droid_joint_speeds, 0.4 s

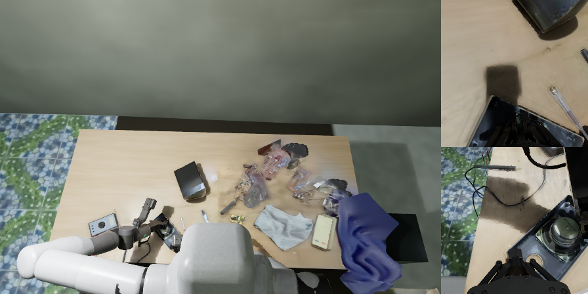R joints 0 7 -58 -81 -16 11 36, 141 221 32, -8 84 -53, 100 9 0, 0. L joints -59 79 126 -109 -91 -5 3, 253 266 24, 41 -41 -82, -23 -91 34, 8. Camera 25 1 1352, 43 1 -91, 3 -100 0

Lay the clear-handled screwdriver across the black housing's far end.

[0.00, 0.00, 0.00, 0.00, 0.00, 0.00, 0.00, 1.00, -0.14, 0.10, -0.09, -0.30, -0.25, 0.31, 0.38, 0.88]
